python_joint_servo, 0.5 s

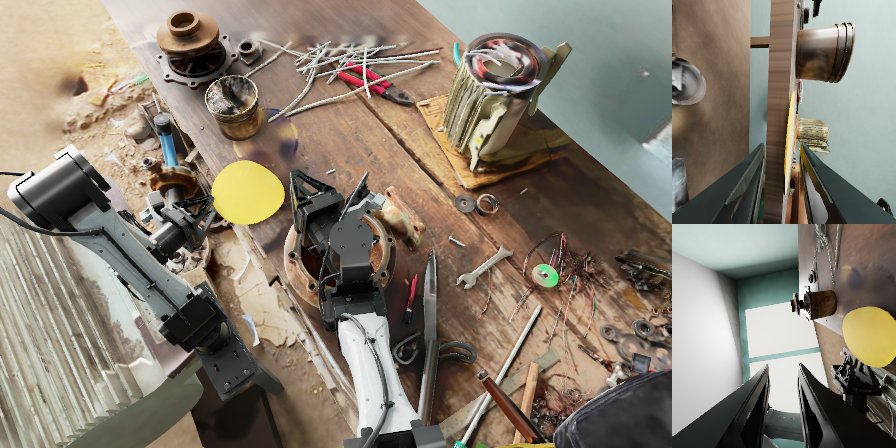R joints 62 133 95 37 -21 98, 254 343 201, 11 99 -3, -15 -1 -99, 31. L joints 100 121 19 46 78 -35, 124 518 1, 94 28 -17, 16 6 98, 38. Camera 87 4 803, 26 36 -90, 81 -58 0
right.servo_j([1.088, 2.327, 1.660, 0.637, -0.370, 1.716])
right.gripper.move(0.031)
left.servo_j([1.745, 2.115, 0.326, 0.801, 1.358, -0.606])
left.gripper.move(0.038)

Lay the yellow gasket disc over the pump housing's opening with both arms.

right.gripper.move(0.032)
left.servo_j([1.681, 2.127, 0.338, 0.799, 1.372, -0.604])
left.gripper.move(0.032)
